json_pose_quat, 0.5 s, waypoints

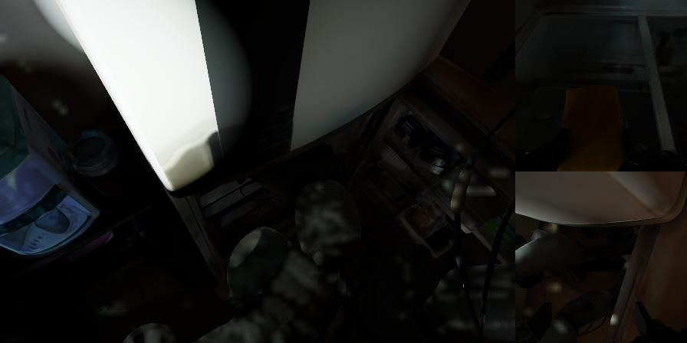R 276 -456 499, -14 64 -75, 42 -65 -63, 89. L 526 -70 23, 69 22 -69, 30 -95 -1, 63. Camera 16 62 906, 46 -16 -87, -33 -95 0
{"right": {"position": [0.276, -0.456, 0.499], "rotation": [0.351, -0.908, -0.227, -0.012], "gripper": 0.089}, "left": {"position": [0.526, -0.070, 0.023], "rotation": [0.063, -0.908, -0.138, -0.390], "gripper": 0.063}}

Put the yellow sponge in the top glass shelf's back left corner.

{"right": {"rotation": [0.352, -0.908, -0.228, -0.011]}, "left": {"position": [0.621, -0.003, 0.026], "rotation": [0.043, -0.867, -0.076, -0.491], "gripper": 0.023}}
